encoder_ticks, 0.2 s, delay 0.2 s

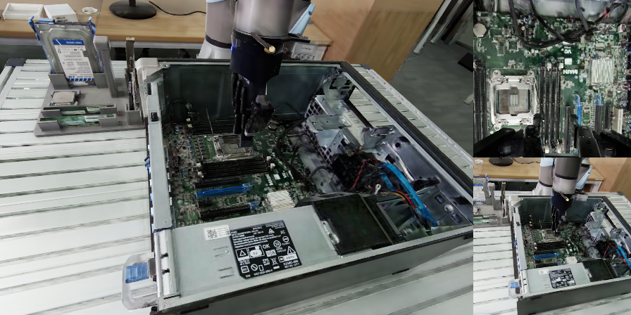R joints 58 -102 139 -137 -86 60, 389 -60 113, 17 -1 -99, 99 -1 17, 34. Camera 692 -204 410, -62 28 -73, 26 95 15
2712,892,3631,494,1074,2726,34

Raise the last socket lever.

2758,872,3624,513,1070,2771,34
